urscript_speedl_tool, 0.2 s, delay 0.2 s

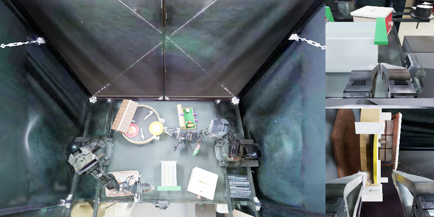R 8 1145 362, -97 0 25, 0 -100 -1, 39. L -69 1157 -12, 94 34 1, 0 0 -100, 0. Camera 1245, 0 91 42, 100 0 0

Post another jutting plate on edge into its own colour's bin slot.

speedl(in_tool([0.004, 0.002, 0.022, 0.00, 0.00, 0.00]), a=5) # right
rq_move(102) # right
speedl(in_tool([0.000, 0.000, 0.000, 0.00, 0.00, 0.00]), a=5) # left
rq_move(255) # left
